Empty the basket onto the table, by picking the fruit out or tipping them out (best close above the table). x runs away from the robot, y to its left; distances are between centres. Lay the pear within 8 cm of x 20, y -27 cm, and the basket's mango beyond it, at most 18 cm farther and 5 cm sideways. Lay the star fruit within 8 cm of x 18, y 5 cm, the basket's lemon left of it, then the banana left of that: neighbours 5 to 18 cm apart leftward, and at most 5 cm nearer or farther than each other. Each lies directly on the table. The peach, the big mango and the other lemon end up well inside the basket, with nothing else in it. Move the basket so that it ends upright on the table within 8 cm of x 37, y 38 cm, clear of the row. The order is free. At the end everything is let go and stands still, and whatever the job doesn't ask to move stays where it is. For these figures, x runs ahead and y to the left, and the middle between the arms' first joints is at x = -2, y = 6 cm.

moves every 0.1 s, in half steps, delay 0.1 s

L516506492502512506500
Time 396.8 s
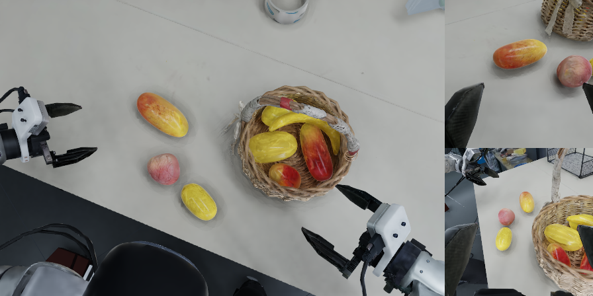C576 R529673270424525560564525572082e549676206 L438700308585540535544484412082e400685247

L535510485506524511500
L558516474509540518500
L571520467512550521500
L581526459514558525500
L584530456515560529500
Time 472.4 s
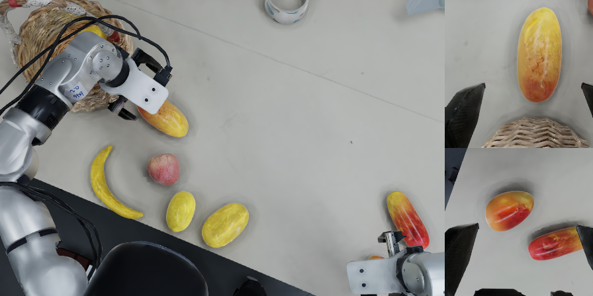C576 R563705250499600507488492599081e549646206 L463709323535594496444517419080e423660285

L497498503
hold
hold
hold
hold
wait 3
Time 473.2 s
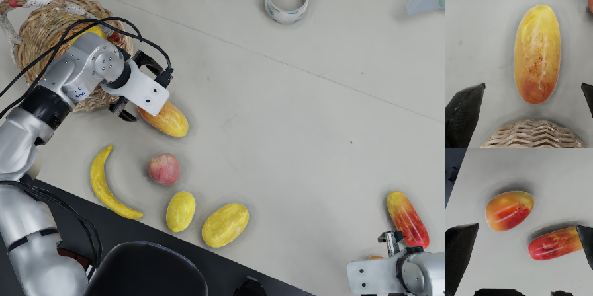C576 R563705250499600507488492599081e549646206 L463709324534594496444517419080e425660285

L507514489498502511500
L513528478496504523500
L514548480497504525500
L511558489497504520500
L507560497498500511500
L504560500500498504500
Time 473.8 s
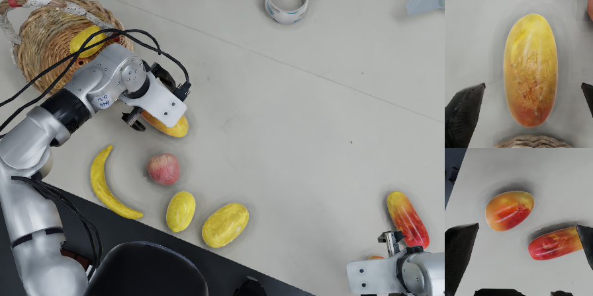C576 R563705250499600507488492599081e549646206 L466719320522597493440508420080e428663287

L503548501
L504538500
L503520501500500500460
L501510502500500500460
L501504502500500500460
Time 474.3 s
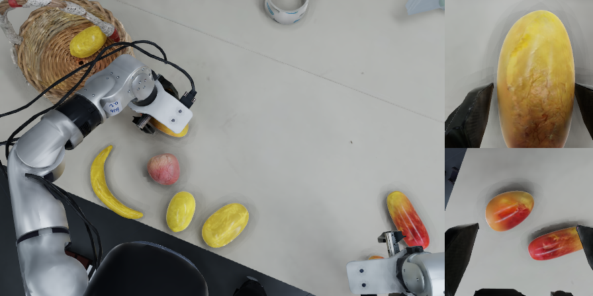C576 R563705250499600507488492599081e549646206 L467725321522597494441508420053e431666287

L502504499500500500460
L501504497498500501460
L499504498499502503460
L499504498
L499504496
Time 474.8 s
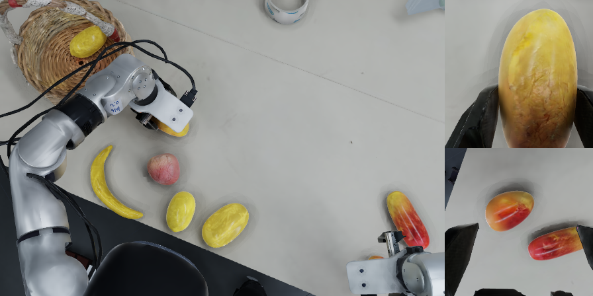C576 R563705250499600507488492599081e549646206 L468726321522597494441509420051e431667287

L499504496
L499502496
L497502497
L497502497
L497502499
L497502499
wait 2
L497484499500496496490
L497464497504494492490
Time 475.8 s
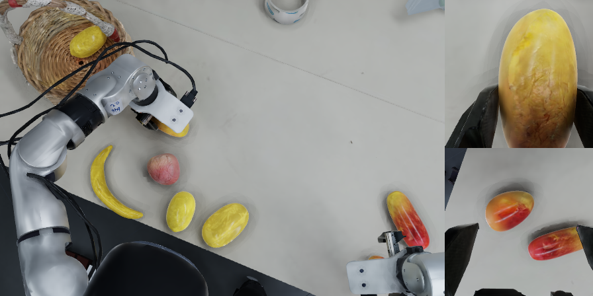C576 R563705250499600507488492599081e549646206 L467725321522597494441509420051e429665286

L498436490506486481490
L504416483507482472490
L500402477509474462490
L500394472511470455490
L485394484513464455490
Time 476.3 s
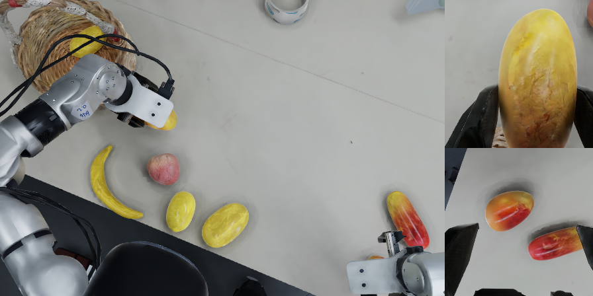C576 R563705250499600507488492599081e549646206 L461708319539592508461524411051e416657279

L478400493511462455490
L456416514510458460490
L440430529511454462490
L427452549510450464490
L417468563509446467490
